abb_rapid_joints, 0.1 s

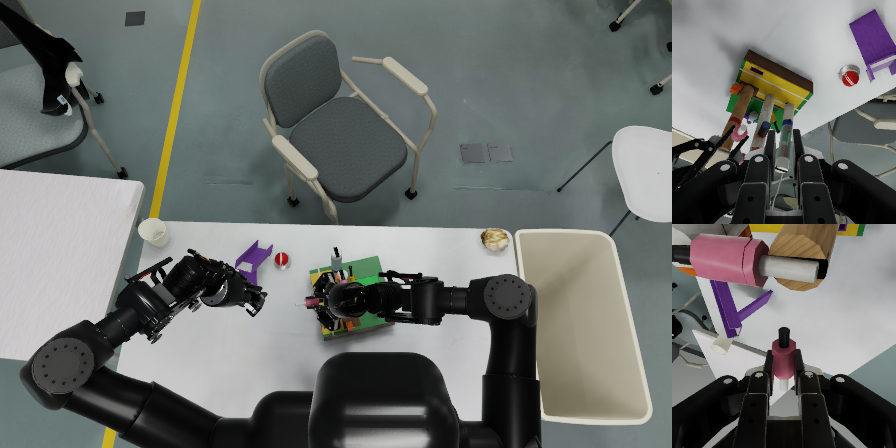R joints 92 -8 -10 89 -113 25 9, 311 106 264, 14 61 -78, -94 -17 -30, 20. L joints -135 60 49 -111 74 -40 -17, 310 224 324, 21 -38 -90, 73 68 -12, 17. Camera 28 29 1372, 41 3 -91, 6 -100 0
T_ROB_R: MoveAbsJ [92.5,-8.4,-9.8,88.7,-112.8,24.8,8.6], vmax, fine, tool0;
T_ROB_R: g_MoveTo 19.7;
T_ROB_L: MoveAbsJ [-135.2,59.5,48.9,-111.4,73.6,-40.1,-17.2], vmax, fine, tool0;
T_ROB_L: g_MoveTo 17.1;

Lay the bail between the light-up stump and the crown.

T_ROB_R: MoveAbsJ [92.2,-8.3,-6.5,85.7,-105.4,30.0,7.5], vmax, fine, tool0;
T_ROB_R: g_MoveTo 0.0;
T_ROB_L: MoveAbsJ [-135.2,59.6,48.9,-111.4,73.6,-40.1,-17.3], vmax, fine, tool0;
T_ROB_L: g_MoveTo 16.7;
